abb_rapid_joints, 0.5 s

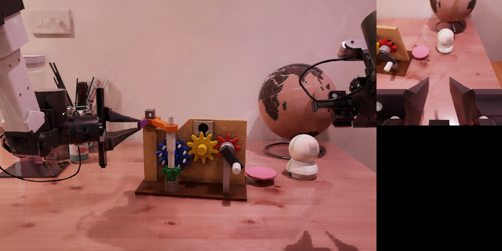R joints 11 33 35 -35 9 5, 245 -284 214, 82 1 -57, 1 -100 0, 31. L joints -7 109 40 69 55 -89, 395 111 174, 47 -88 -2, -2 1 -100, 16. Camera -338 -16 350, 97 1 -23, 2 -100 0
T_ROB_R: MoveAbsJ [10.7,33.0,35.1,-35.1,9.4,5.3], vmax, fine, tool0;
T_ROB_R: g_MoveTo 30.9;
T_ROB_L: MoveAbsJ [-7.3,108.8,39.7,68.9,54.9,-88.9], vmax, fine, tool0;
T_ROB_L: g_MoveTo 16.3;

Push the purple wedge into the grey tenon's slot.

T_ROB_R: g_MoveTo 31.6;
T_ROB_L: MoveAbsJ [-7.2,108.8,39.7,71.0,55.5,-89.8], vmax, fine, tool0;
T_ROB_L: g_MoveTo 0.0;
